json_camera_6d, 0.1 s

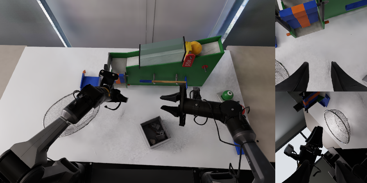R 103 43 631, -86 -10 50, 9 94 34, 36. L -106 7 739, 17 -4 98, 94 31 -15, 32. Camera 875, -2 -46 -89
{"right": {"position": [0.103, 0.043, 0.631], "rotation": [0.503, -0.339, 0.795, 0.089, 0.935, 0.343], "gripper": 0.036}, "left": {"position": [-0.106, 0.007, 0.739], "rotation": [0.301, -0.949, -0.090, 0.939, 0.312, -0.149], "gripper": 0.032}}

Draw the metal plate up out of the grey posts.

{"right": {"position": [0.103, 0.043, 0.631], "rotation": [0.503, -0.338, 0.796, 0.088, 0.936, 0.342], "gripper": 0.036}, "left": {"position": [-0.123, -0.025, 0.744], "rotation": [0.222, -0.971, -0.086, 0.966, 0.231, -0.114], "gripper": 0.032}}
